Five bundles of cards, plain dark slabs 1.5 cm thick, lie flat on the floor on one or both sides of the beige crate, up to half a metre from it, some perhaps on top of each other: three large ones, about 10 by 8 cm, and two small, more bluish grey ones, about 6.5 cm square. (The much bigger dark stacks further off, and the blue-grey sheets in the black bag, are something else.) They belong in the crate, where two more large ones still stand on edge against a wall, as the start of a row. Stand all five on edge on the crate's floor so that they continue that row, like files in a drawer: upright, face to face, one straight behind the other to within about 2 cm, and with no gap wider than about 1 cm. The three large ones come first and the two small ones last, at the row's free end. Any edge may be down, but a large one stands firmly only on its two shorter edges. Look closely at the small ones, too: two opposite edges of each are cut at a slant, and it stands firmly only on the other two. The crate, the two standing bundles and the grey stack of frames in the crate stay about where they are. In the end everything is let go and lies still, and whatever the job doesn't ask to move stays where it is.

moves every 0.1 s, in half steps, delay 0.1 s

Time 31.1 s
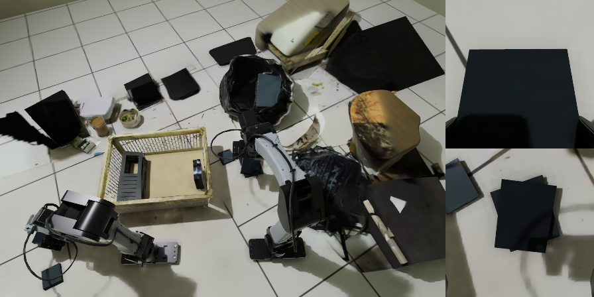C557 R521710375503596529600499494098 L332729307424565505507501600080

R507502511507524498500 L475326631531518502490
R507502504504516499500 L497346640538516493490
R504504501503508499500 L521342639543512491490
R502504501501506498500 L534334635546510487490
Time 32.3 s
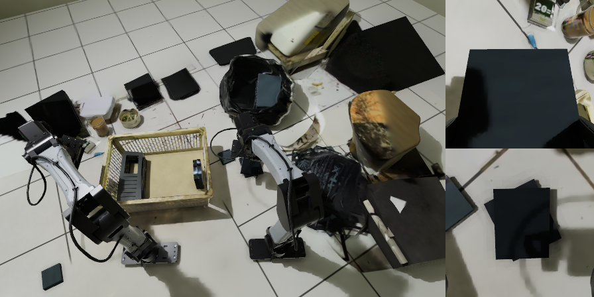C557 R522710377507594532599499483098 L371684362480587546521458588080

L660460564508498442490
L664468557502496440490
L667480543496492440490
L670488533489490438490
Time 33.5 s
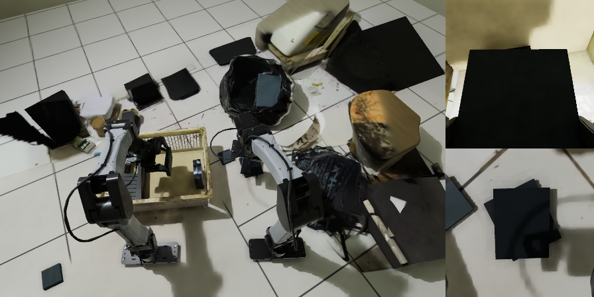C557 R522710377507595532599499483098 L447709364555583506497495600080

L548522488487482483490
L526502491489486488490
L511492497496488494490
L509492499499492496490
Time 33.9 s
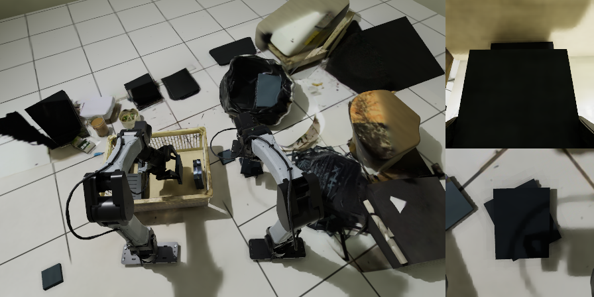C557 R522710377507595532599499483098 L453712363560580504492501600080

L507492498499494496490
L507490498499494497490
L504490499
L504492499
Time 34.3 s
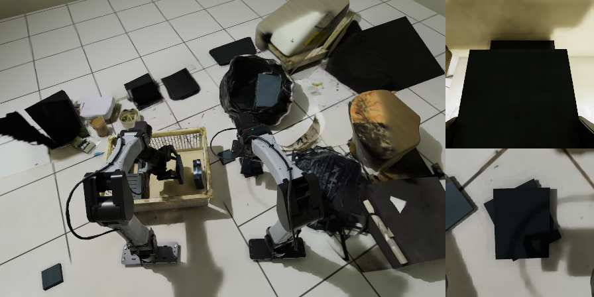C557 R522710377507595532599499483098 L453713362561579504489504599080

L502492501
L500492500
L500494500
hold
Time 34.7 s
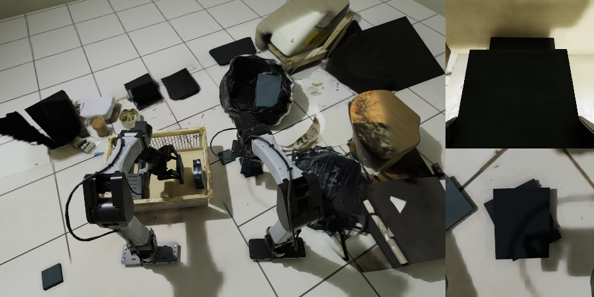C557 R522710377507595532599499483098 L454712362561579505488503599080

hold
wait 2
R506534496494500498500 L508514494500502500490
R511568493489500496500 L518526491498504499490
R516604490487500496500 L524546491494502500490
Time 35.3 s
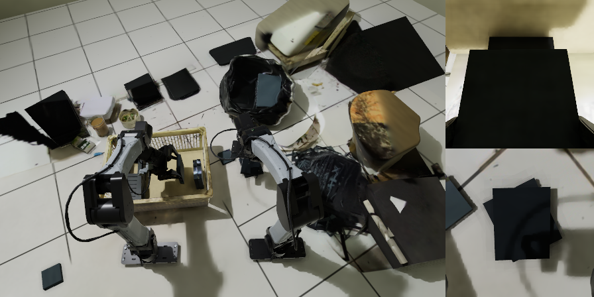C557 R522715376507595530599498484098 L455713362561579505490501599080

R517622493489500496500 L523556493492500499490
R510602501496500501500 L517558499494498500490
R507578511501500503500 L514558502493496502490
R501548515505500504500 L518550504493498502490
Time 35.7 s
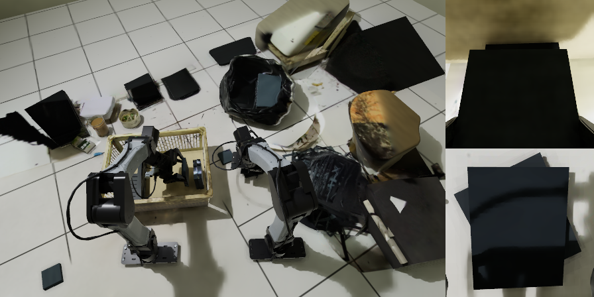C557 R523732376508596528599496485098 L458719363561579507490499600080

R502534513505500504500 L521544500491498501490
R503516511505500504500 L523540501491498501490
R503504511505502504500 L523538499491498503490
R503498509 L518540502491496503490
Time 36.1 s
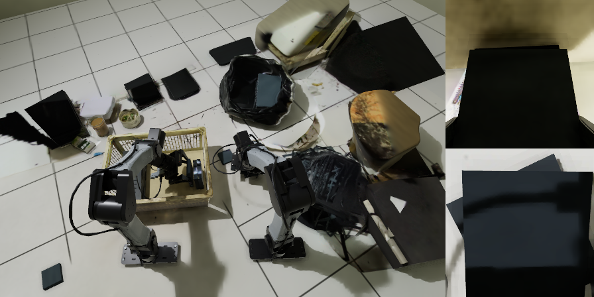C557 R522737378507595531599497486098 L462723364562578508491497600080

R504498508 L511542504492494504490
R505498504 L501538503491494503490
R505498504 L497530497490496505490
R505498504 L497526497491496503490
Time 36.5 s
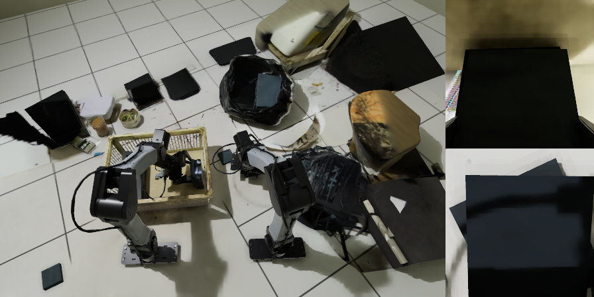C557 R522737379507595532599497486098 L465726365562578508489498599080

R504498506 L497524497492498504490
R503498503 L497522497492498504490
L495522496492500504490
L497518497494500504490
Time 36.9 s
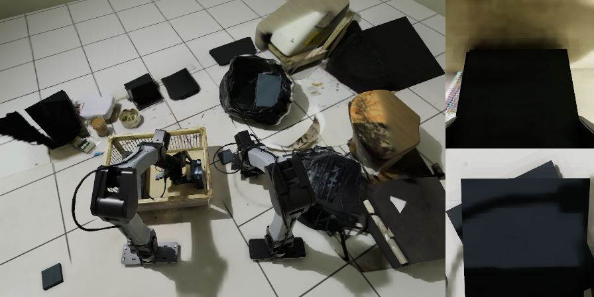C557 R523737379507594532599498485098 L465727365562578507489499599080

L496512499
L496508499
L496508499
L496508499
L496508499
L498508499
L498506499
R499498502500500500463 L498502499500500500518
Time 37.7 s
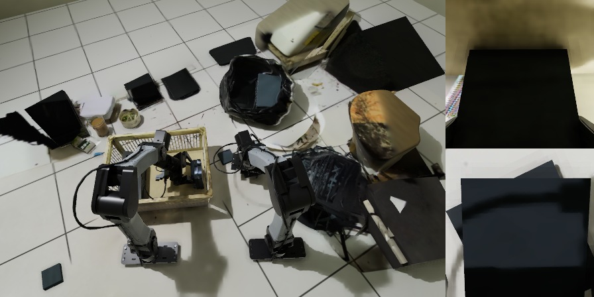C557 R523737379506595532599498485098 L465727365562579507489500599080

R499498502500500500463 L499500502500500500518
R499498502500500500483 L500498500500500500513
R499498502500500500486 L502490501
R498480508504500501486 L497452516509500497500
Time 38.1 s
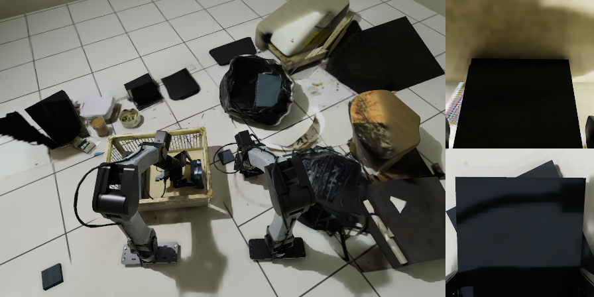C557 R523737379506595532599499485076 L464729365560580506489502599097

R496464513506500502486 L491416529516498497500
R490402518516494503490 L485366541522500497500
R481342527528488505490 L482326551531502495500
R477318505540470500490 L512326548537522495500
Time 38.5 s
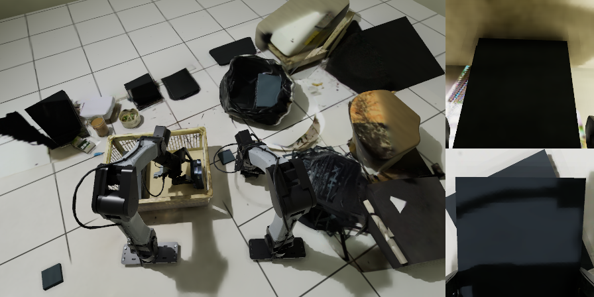C557 R524730377507595531599498486076 L463717366559580504489503599097

R479330472544454493490 L547344536537542495500
R489366442544442481490 L580374526540558494500
R495392437547434471490 L600400522540568492500
R504414436548434461490 L606414515544570489500
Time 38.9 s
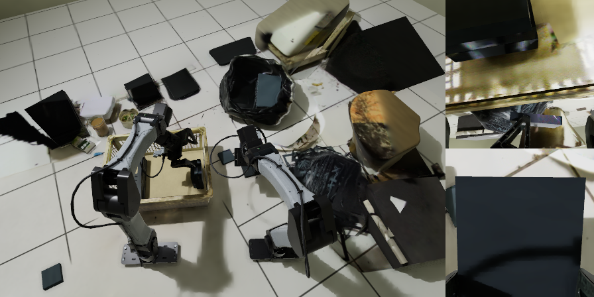C557 R521705371497583555599497510076 L473698371560580501513489599097

R507420437553434458490 L610412512547572486500
R511424440558438456490 L614410499548572482500
R515426440561442452490 L614410490548574480500
R518442451556452451490 L615416476547574479500
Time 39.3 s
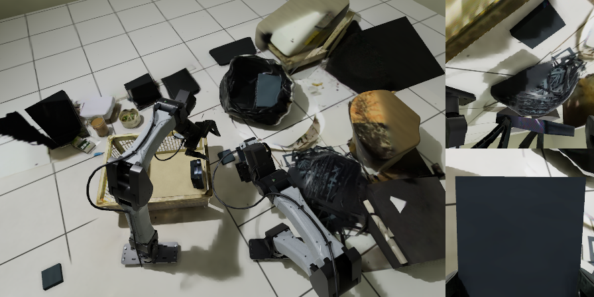C557 R521694361489567573591478535076 L489689372562579494543473586097

R519454462549460451490 L613418469545572477500
R516472484532474458490 L593430460541568477500
R509486497520484464490 L570440457535562477500
R505492504510492476490 L539454470525542481500
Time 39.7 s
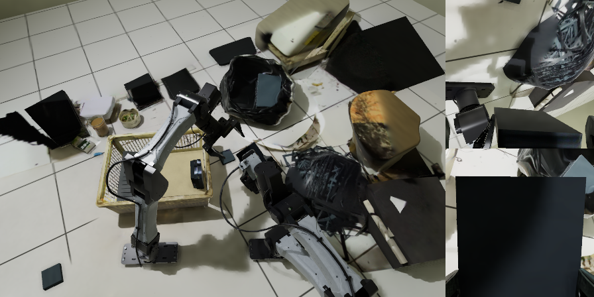C557 R524686354484550585577452543076 L507681367562577485568456559097

R501494503507494485490 L519462487518524483500
R501494503505498491490 L506468494511512487500
R500494500504498495490 L505468497508508488500
R500494500 L505468497508506488500
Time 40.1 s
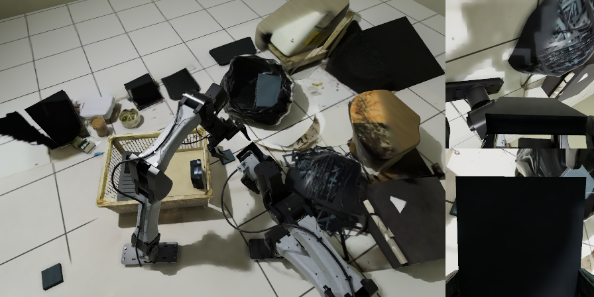C557 R524686354485549586572446544076 L510680364562576482574451547097

R499494502 L504468495506504489500
R499494502 L502474494503504490500
R500496500 L501476496504502493500
L499484497
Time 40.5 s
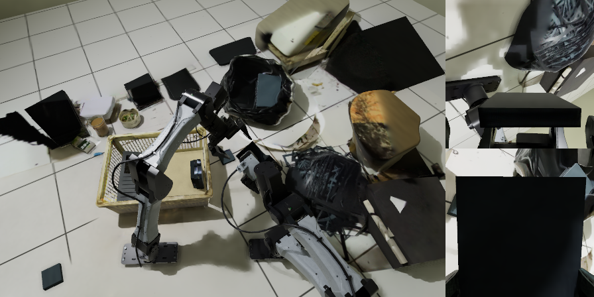C557 R524686355485549586571444543076 L511677364565574481573447544097

L497490497
L496490499
L497492497
L499492497
L499492497
L496494499
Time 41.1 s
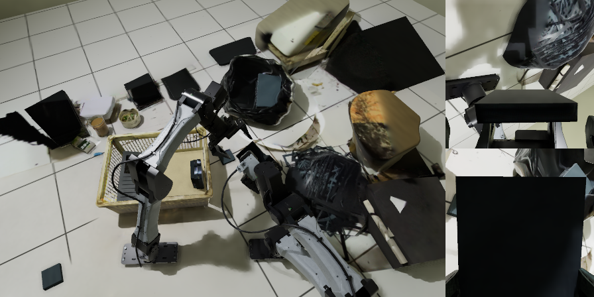C557 R524686355485548586571444543076 L511677364565574481572447544097

L498496499
hold
hold
hold
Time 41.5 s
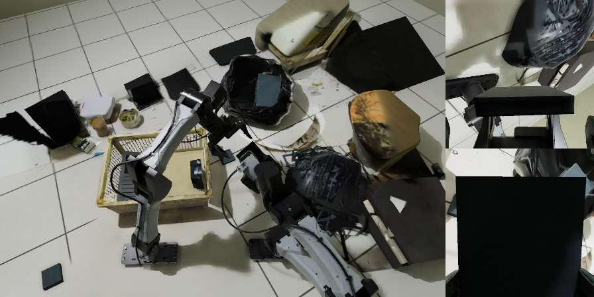C557 R524686355485548586571444543076 L511675363566573482572446543097

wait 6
L506508494497500501500
L512514487495502503500
L519522481493502502500
L528526473493502502500
L530522478496500501500
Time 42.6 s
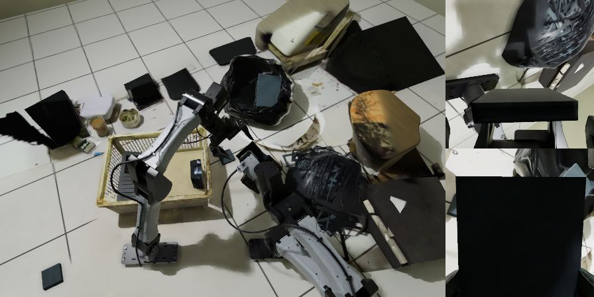C557 R524686355485548586571444543076 L513678362565573481573446543097

L528514486498498499500
L515504492
L504502493
L500502494
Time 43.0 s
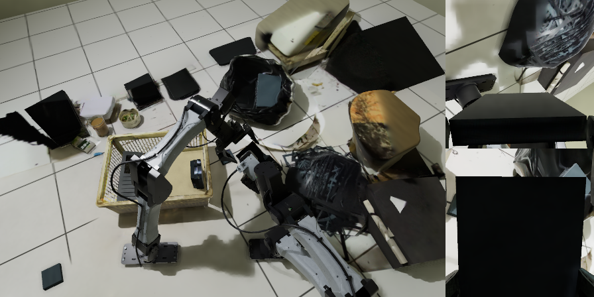C557 R524686355485548586571444543076 L517680361566572481572446543097

L500502494
L502502494
L501502496
hold
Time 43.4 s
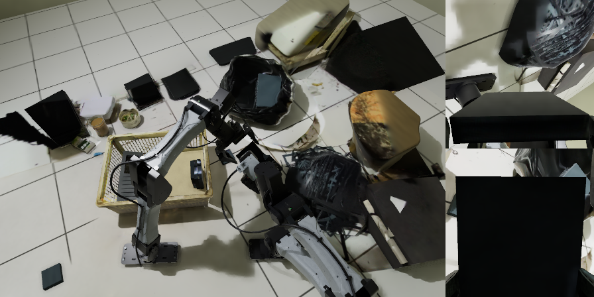C557 R524686355485548586571444543076 L517680360566573481572446544097

hold
hold
hold
hold
L500500500500500500464
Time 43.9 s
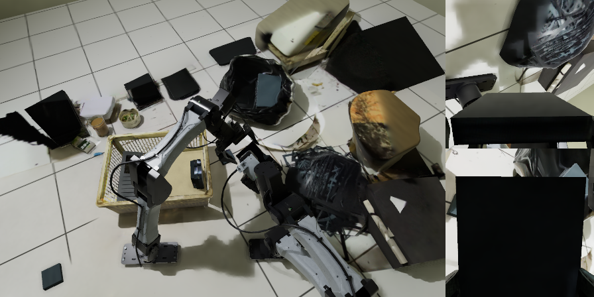C557 R524686355485548586571445543076 L517680360566573481572447544097

L500500500500500500464
L500500500500500500483
L501500498498500499485
R500498500502502501522 L500500500498500499485
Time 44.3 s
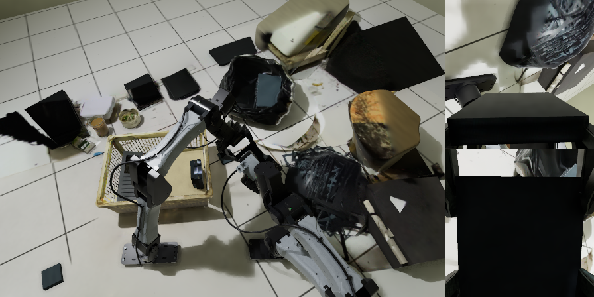C557 R524686354485549586571445544076 L517680360566573481572446544077

R500498500502502501522 L501500498498500499485
R513480485505504504515 L485500520507502498490
R528466473507508504500 L471500543514504496490
R582484486496540501500 L450490551531516495490
